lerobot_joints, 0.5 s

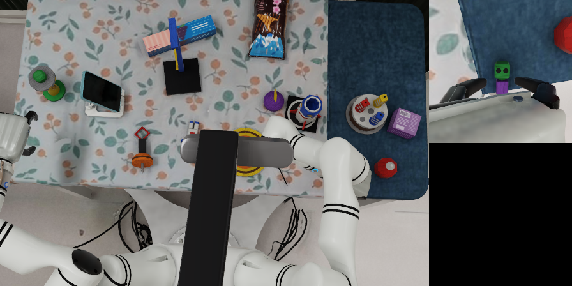R joints 75 -96 18 -69 85 108 -17, 272 -363 53, 7 0 -100, -18 -98 -1, 36, tips -4 73 130, -2 131 137, -12 91 82, -30 90 78, -49 95 76. L joints -37 -45 39 -108 74 89 1, 324 443 185, 23 -29 -93, 96 -6 26, 65, tips 16 56 135, 17 137 143, 22 87 83, 39 88 76, 57 95 71. Camera 70 -19 1449, 20 1 -98, 5 -100 0
{"right_j1.pos": 74.9, "right_j2.pos": -95.9, "right_j3.pos": 17.7, "right_j4.pos": -68.8, "right_j5.pos": 84.9, "right_j6.pos": 107.9, "right_j7.pos": -16.6, "right_grip.pos": 34, "right_thumb_x.pos": -3.6, "right_thumb_y.pos": 73.4, "right_thumb_z.pos": 130.0, "right_index_x.pos": -2.1, "right_index_y.pos": 130.9, "right_index_z.pos": 136.7, "right_middle_x.pos": -11.7, "right_middle_y.pos": 90.8, "right_middle_z.pos": 82.0, "right_ring_x.pos": -29.8, "right_ring_y.pos": 90.2, "right_ring_z.pos": 78.1, "right_little_x.pos": -49.0, "right_little_y.pos": 95.4, "right_little_z.pos": 76.0, "left_j1.pos": -37.0, "left_j2.pos": -45.2, "left_j3.pos": 38.8, "left_j4.pos": -107.6, "left_j5.pos": 74.0, "left_j6.pos": 89.5, "left_j7.pos": 1.5, "left_grip.pos": 61, "left_thumb_x.pos": 15.5, "left_thumb_y.pos": 55.6, "left_thumb_z.pos": 135.1, "left_index_x.pos": 17.3, "left_index_y.pos": 137.4, "left_index_z.pos": 142.5, "left_middle_x.pos": 21.6, "left_middle_y.pos": 87.0, "left_middle_z.pos": 83.3, "left_ring_x.pos": 38.6, "left_ring_y.pos": 88.2, "left_ring_z.pos": 76.2, "left_little_x.pos": 56.6, "left_little_y.pos": 94.5, "left_little_z.pos": 71.1}

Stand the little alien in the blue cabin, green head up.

{"right_j1.pos": 74.0, "right_j2.pos": -99.5, "right_j3.pos": 16.6, "right_j4.pos": -64.0, "right_j5.pos": 82.9, "right_j6.pos": 106.1, "right_j7.pos": -18.2, "right_grip.pos": 35, "right_thumb_x.pos": -3.6, "right_thumb_y.pos": 73.4, "right_thumb_z.pos": 130.0, "right_index_x.pos": -2.1, "right_index_y.pos": 130.9, "right_index_z.pos": 136.7, "right_middle_x.pos": -11.7, "right_middle_y.pos": 90.8, "right_middle_z.pos": 81.9, "right_ring_x.pos": -29.8, "right_ring_y.pos": 90.2, "right_ring_z.pos": 78.1, "right_little_x.pos": -49.0, "right_little_y.pos": 95.4, "right_little_z.pos": 76.0, "left_j1.pos": -37.0, "left_j2.pos": -45.2, "left_j3.pos": 38.8, "left_j4.pos": -107.6, "left_j5.pos": 74.0, "left_j6.pos": 89.5, "left_j7.pos": 1.5, "left_grip.pos": 65, "left_thumb_x.pos": 15.6, "left_thumb_y.pos": 56.2, "left_thumb_z.pos": 135.1, "left_index_x.pos": 17.3, "left_index_y.pos": 137.0, "left_index_z.pos": 142.5, "left_middle_x.pos": 21.5, "left_middle_y.pos": 87.0, "left_middle_z.pos": 83.2, "left_ring_x.pos": 38.6, "left_ring_y.pos": 88.2, "left_ring_z.pos": 76.2, "left_little_x.pos": 56.6, "left_little_y.pos": 94.5, "left_little_z.pos": 71.1}
